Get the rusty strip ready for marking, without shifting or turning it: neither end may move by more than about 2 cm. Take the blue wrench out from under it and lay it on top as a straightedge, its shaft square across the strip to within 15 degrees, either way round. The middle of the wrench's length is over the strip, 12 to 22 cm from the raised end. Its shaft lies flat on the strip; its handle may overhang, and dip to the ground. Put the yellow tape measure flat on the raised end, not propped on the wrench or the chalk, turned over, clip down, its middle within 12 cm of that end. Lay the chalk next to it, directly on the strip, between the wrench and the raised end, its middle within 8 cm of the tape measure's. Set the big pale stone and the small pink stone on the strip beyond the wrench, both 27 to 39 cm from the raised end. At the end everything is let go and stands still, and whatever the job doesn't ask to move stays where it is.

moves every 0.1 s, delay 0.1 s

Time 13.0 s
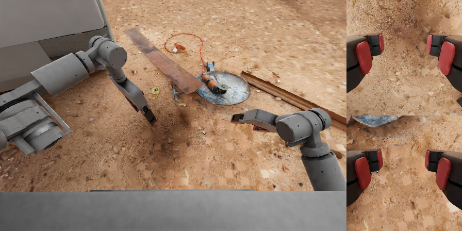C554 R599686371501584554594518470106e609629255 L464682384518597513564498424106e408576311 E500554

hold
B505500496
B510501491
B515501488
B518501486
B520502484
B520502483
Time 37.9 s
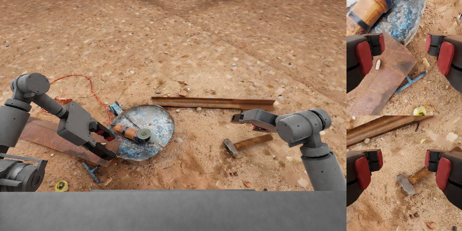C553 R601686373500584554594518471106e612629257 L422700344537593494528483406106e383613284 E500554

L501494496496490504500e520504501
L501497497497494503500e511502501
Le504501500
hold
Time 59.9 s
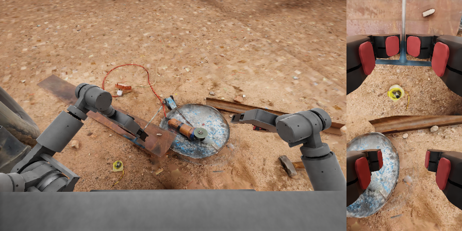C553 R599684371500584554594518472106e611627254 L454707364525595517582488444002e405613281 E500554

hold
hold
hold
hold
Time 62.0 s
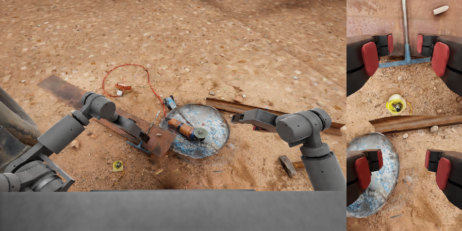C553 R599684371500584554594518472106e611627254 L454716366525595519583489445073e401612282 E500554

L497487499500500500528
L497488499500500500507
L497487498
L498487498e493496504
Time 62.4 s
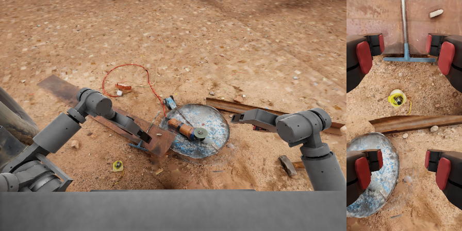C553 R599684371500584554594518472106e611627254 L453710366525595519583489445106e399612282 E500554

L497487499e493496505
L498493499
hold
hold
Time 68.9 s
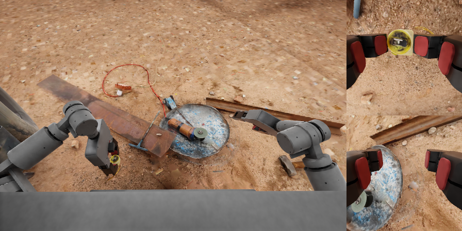C553 R602685375500578563585533459106e614628245 L423716327502600497509497400025e382616274 E500554

R502497505512512513500e514501461
R497493502512511515500e515499459
R492491498512509517500e516496459
R485488494511507518500e515493459
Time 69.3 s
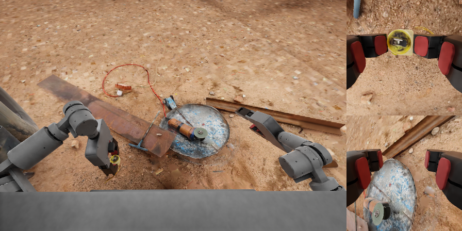C553 R602682377497565576567558453106e621628228 L423716327502600497509497400025e382616274 E500554

R479486488509504518500e515491461
R474485484508502519500e515489463
R471485481507501519500e513487465
R469485480505500517500e512487470
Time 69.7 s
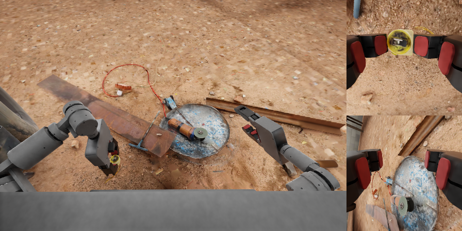C553 R592676372485552584544580459106e627624213 L423716327502600497509497400025e382616274 E500554

R470486479503498516500e510488475
R474488481502498513500e508489480
R481492484501499510500e506491485
R489495491501499505500e504495491
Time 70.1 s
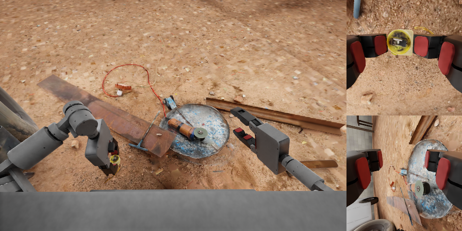C553 R580669363473543586525590463106e631619203 L423716327502600497509497400024e382616274 E500554

R496499497e502498497
hold
hold
hold
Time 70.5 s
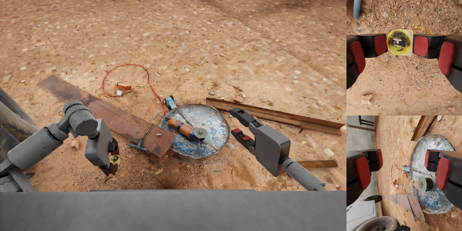C553 R579669362472542586523590464106e632618201 L423716327502600497509497400024e382616274 E500554

hold
R498493503502499501500e502500501
R494472511507498502500e504500503
R486446519513497504500e505501506
R475426519517493505500e507501509
R460416510519488505500e508501511
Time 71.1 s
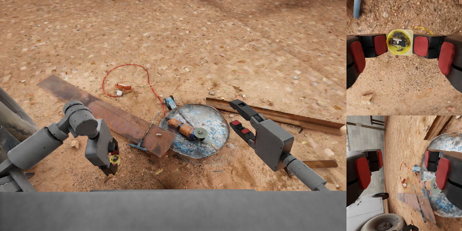C553 R572649368464525590520596481106e634618203 L423716327502600497509497400024e382616274 E500554

R446417496519484505500e509501512
R434428479516480503500e510500512
R428448462512477501500e510500513
R429474450508475498500e508500511
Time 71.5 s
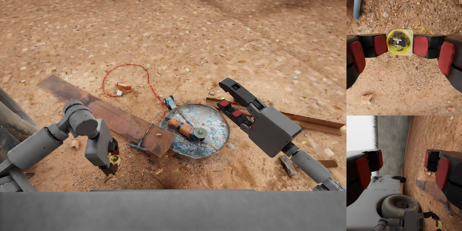C553 R545617360439502579514599509106e638618208 L423716327502600497509497400024e382616274 E500554

R440494447503477496500e508500511
R452509450500480494500e507499509
R467516461498486495500e505500507
R483513476498492497500e503500504
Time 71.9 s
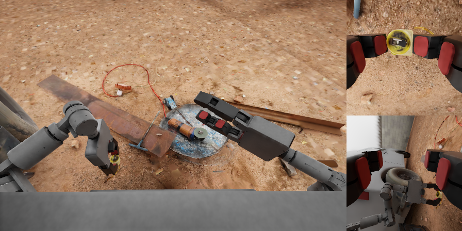C553 R524619339419505558517598515106e641618212 L423716327502600497509497400024e382616274 E500554

R495505492500497498500e501500502
hold
hold
hold
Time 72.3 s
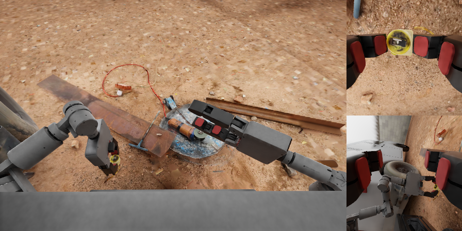C553 R523620337417507555518597515106e641618213 L423716327502600497509497400024e382616274 E500554

hold
L501500500499498499490e500500501
L504499498497492497490e501498503
L510497496494484495490e502497505
L518494494491476492490e503495507
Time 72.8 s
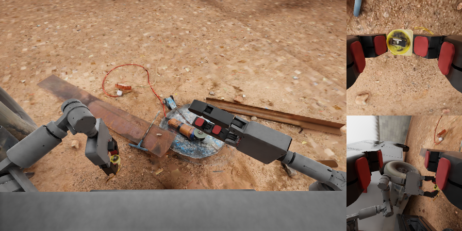C553 R523620337417507555518597515106e641618213 L424716327505600495518494402024e382615275 E500554

L528488494488471489490e504494509
L538481495486467487490e505493510
L548472497483464485490e506492511
L556463500480464482490e507491512
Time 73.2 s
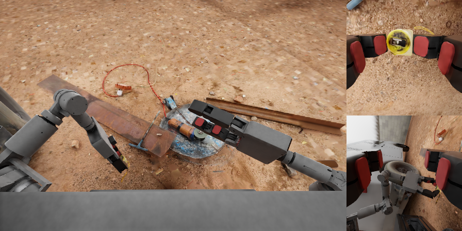C553 R523620337417507555518597515106e641618213 L437709324527595483556470423024e384612279 E500554

L564452505478465480490e508490512
L566441510477467479490e508490512
L563434514476470479490e508491511
L557430517477474480490e508491510
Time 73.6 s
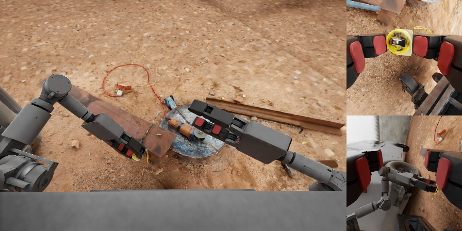C553 R523620337417507555518597515106e641618213 L464687327563574478570433474024e387609283 E500554

L548431518479480481490e507492508
L537439516482485483490e506493507
L526452513487489487490e505496504
L515471508492494492490e503499501
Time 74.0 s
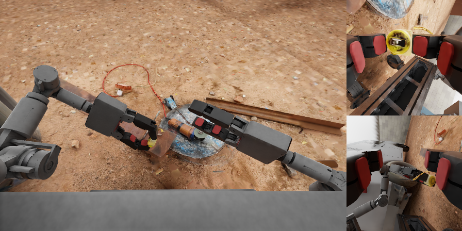C553 R523620337417507555518597515106e641618213 L483660334586548482551415515025e390605287 E500554

L505489503497498497490e501499501
L501498501
hold
hold
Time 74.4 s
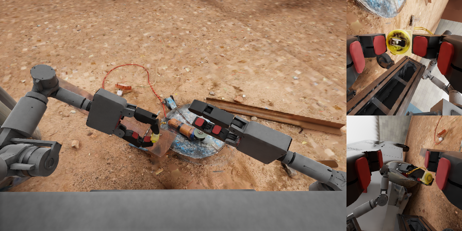C553 R523620337417507555518597515106e641618213 L485655336588543483546414521025e390605287 E500554

hold
L504498499498499499490e500502498
L514492495492496495490e501505496
L526482492484493491490e502509492
L535474491477491488490e503511490
L538467495471489485490e503513488
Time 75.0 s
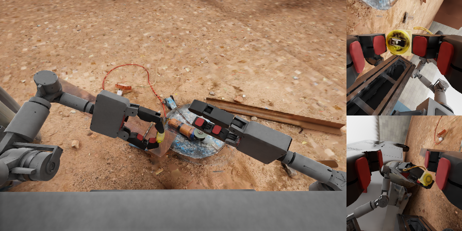C553 R523620337417507555518597515106e641618213 L495647333594529484533416543025e391608284 E500554

L536462500466488483490e503514486
L530460505463488482490e503515484
L522462512463489483490e503515483
L514468517465491484490e503513485
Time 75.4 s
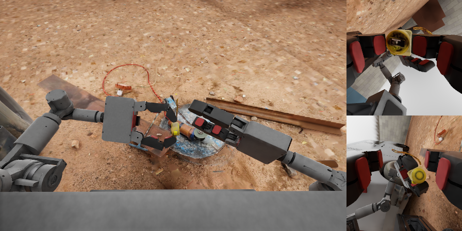C553 R523620337417507555518597515106e641618213 L508631336600497494503447585025e392613278 E500554

L508476518470493486490e503510487
L504484516477494490490e502509489
L501491510486497494490e501506492
L500497504495499497490e501501499
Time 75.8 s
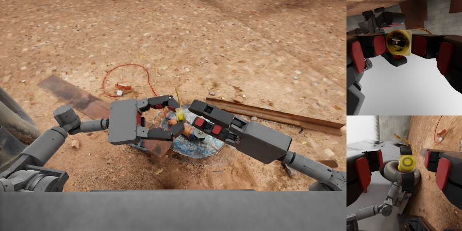C553 R523620337417507555518597515106e641618213 L511624342598481507490480597025e393617274 E500554

hold
hold
hold
hold
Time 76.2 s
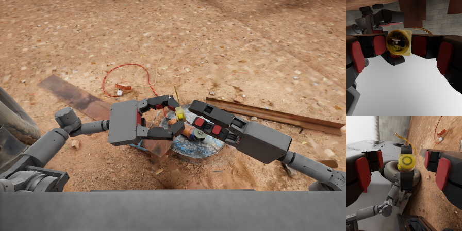C553 R523620337417507555518597515106e642618214 L510624342598480507489481598025e394617274 E500554

R495504499499495500500
R491507499498491499500
R493504500499494499500
R494503500499494499500
R493505499498492499500
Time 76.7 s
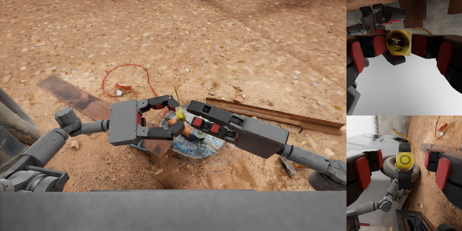C553 R520622337413509548518597515106e644618221 L511624342598480507489481598025e394617274 E500554

R493505500499493499500
R495502500500496499500
R495501501
R494501502
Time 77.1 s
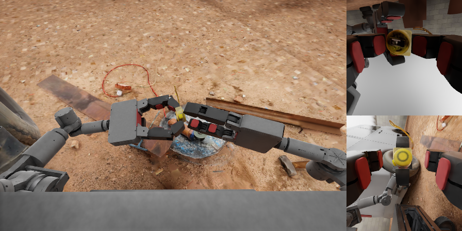C553 R518624338409511541518597515106e645618230 L510624342598480507489481598025e394617274 E500554

R494501502
R495501502
R495501503
R495501502
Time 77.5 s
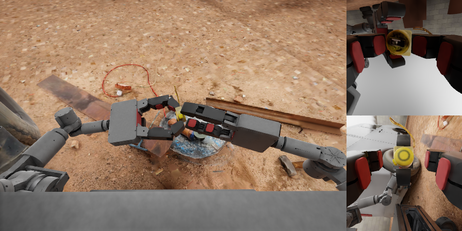C553 R515624338409511540518597515106e644619231 L511624342598480507489481598025e394617274 E500554

R496501502
R497501501
R497500501
R496500502
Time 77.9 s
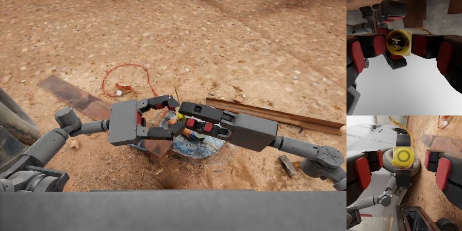C553 R514624338409511540518597515106e643619232 L511624343598480507489481598025e394617274 E500554

R496501502
R497501501
R497501501
R496501502
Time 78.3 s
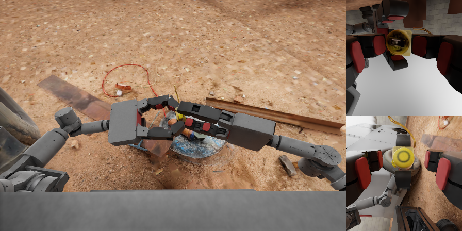C553 R512624339409511540518597515106e642620233 L511624343598480507489481598025e394617274 E500554

R496501502
R497500501
R497500501
R498501501500500500460
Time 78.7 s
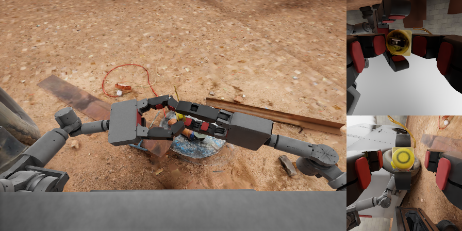C553 R511625340409511540518597515106e642620234 L511624343598480507489481598025e394617274 E500554

R499501500500500500460
R500500500500500500460
R500500500500500500460
R500500500500500500460 L500501500500500500484
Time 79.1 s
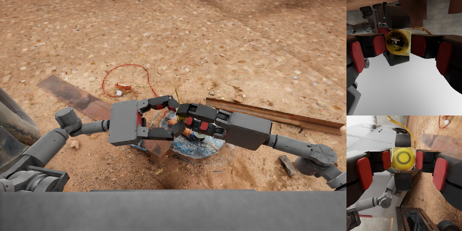C553 R510625339409511540518597515043e641620234 L511623342598480507489480597029e394617274 E500554

R501501500500500500475 L500501500500500500479
R500500500500500500476 L500501500499500500478
R500500501500500500476 L500500500500500500477
R501501501500500500476
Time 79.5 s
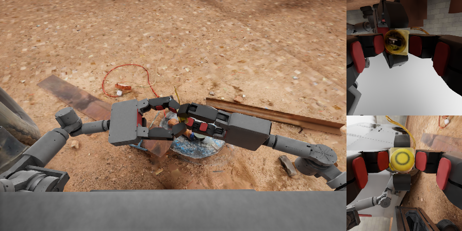C553 R510625339409511539518597515034e641620235 L511623342598480507489481598033e394617274 E500554

hold
hold
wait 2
L499501500499500500540
L499501500500500500540
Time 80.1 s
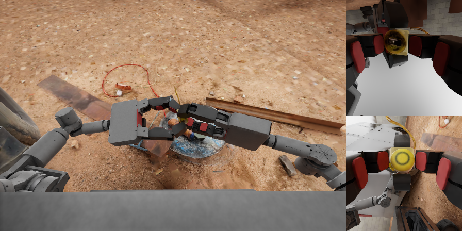C553 R510625339409511539518597515034e641620235 L511623342598480507489480598033e394617274 E500554

L498501500500500500540
L497501500500500500538
R499500498 L493502501500500500540
L490502500500500500511
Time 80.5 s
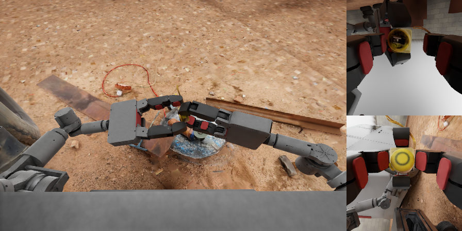C553 R511625341409511541518597515034e641620235 L510623342598480507489481598101e393617274 E500554

L490502499
L491502500
L492502499
L493502499
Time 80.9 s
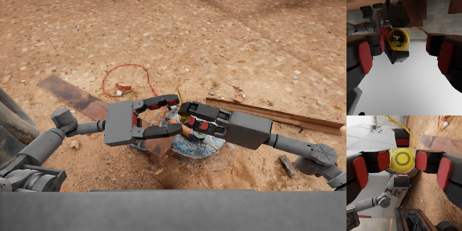C553 R511625341409511541518597515033e642620235 L506624342598480507489481598106e391616274 E500554

L494502500
L494502500
L495501500
L495501499
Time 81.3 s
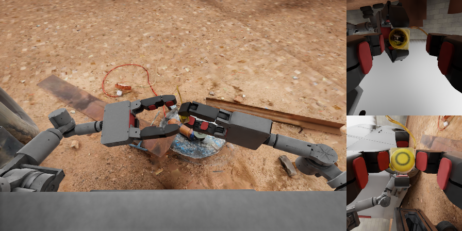C553 R511625341409511541518597515033e642620235 L503625342598480507489481598106e390616275 E500554

L496501499
L496502500
L496501500
L496501500
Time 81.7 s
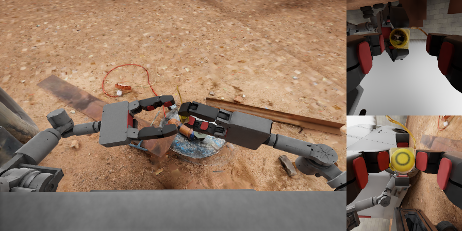C553 R511625341409511541518597515033e642620235 L501625342598480507489481598106e389616275 E500554

L497501499
L497501499
L496501500
L496501500
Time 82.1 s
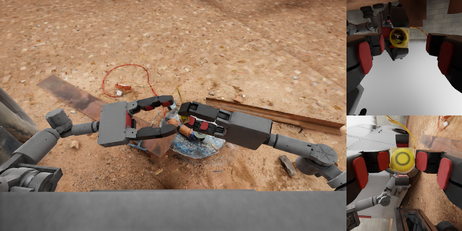C553 R511625341409511541518597515033e642620235 L500625342598480507489481598106e388615275 E500554

L497502499
L497501499
L497501500
L498501500
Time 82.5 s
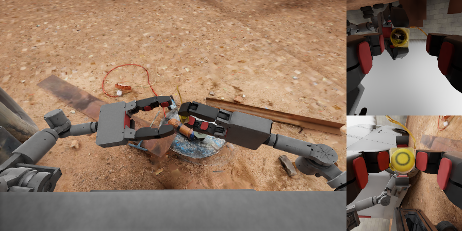C553 R511625341409511541518597515033e642620235 L498626341598480507489481598106e388615275 E500554

hold
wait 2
L500501499501500501500e500501498
L501504497503502503500e500499501
L501508494506504506500e502495508
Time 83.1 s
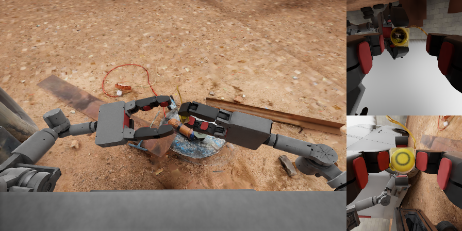C553 R511625341409511541518597515033e642620235 L498626341598481506490479597106e388615276 E500554

L501511493510505509500e502493510
L499516493513506511500e503490513
L495520494514507514500e504487516
L490524497514508516500e504485517
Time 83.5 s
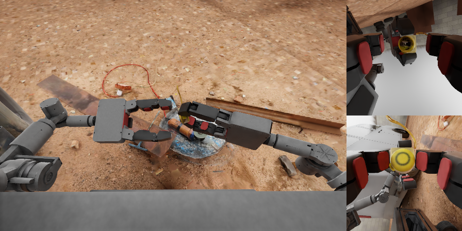C553 R511625341409511541518597515033e642620235 L497633338600498495504462592106e389610281 E500554

L484527501515508517500e505481520
L478527505515507518500e505481519
L473528509514507518500e505481518
L468526514513506518500e505477519
